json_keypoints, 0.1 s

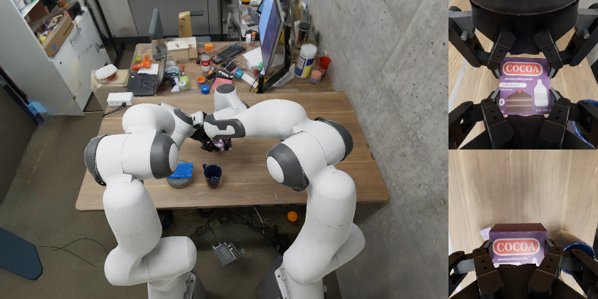R 547 7 166, 0 0 -100, -100 0 0, 65. L 547 46 165, 0 -71 -70, -100 1 0, 64. Camera -185 45 1152, 57 -2 -82, -5 -100 -1
{"right": {"points": [547.1, 7.8, 286.1, 589.0, 7.1, 165.9, 504.1, 7.6, 166.3]}, "left": {"points": [547.2, 131.7, 249.1, 504.9, 46.5, 164.8, 588.8, 46.1, 164.9]}}

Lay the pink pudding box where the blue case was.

{"right": {"points": [547.2, 7.3, 286.0, 599.0, 6.8, 165.8, 494.3, 7.2, 166.2]}, "left": {"points": [547.5, 130.3, 248.0, 525.0, 45.1, 163.6, 569.0, 44.9, 163.6]}}
